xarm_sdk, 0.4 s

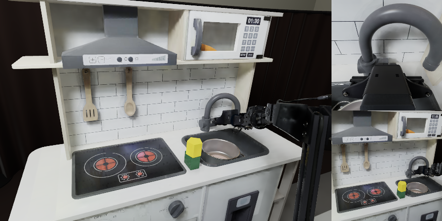R 437 -185 44, 91 -10 -41, -11 -99 1, 8. Camera -102 288 355, 83 -40 -38, -42 -91 4
arm.set_servo_cartesian([436.9, -184.7, 44.3, 178.8, -66.0, -5.3])
arm.set_gripper_position(135)

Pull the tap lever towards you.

arm.set_servo_cartesian([427.6, -185.9, 27.9, 180.4, -67.3, -6.8])
arm.set_gripper_position(97)
